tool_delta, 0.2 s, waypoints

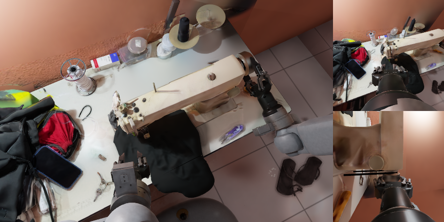R 274 707 413, -44 -17 88, 8 -99 -15, 77. L -101 667 98, -14 81 57, 98 5 17, 38. Camera 878, 0 95 32, 100 0 0

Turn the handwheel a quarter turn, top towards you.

R499503501498500499466 L500500500500500500501
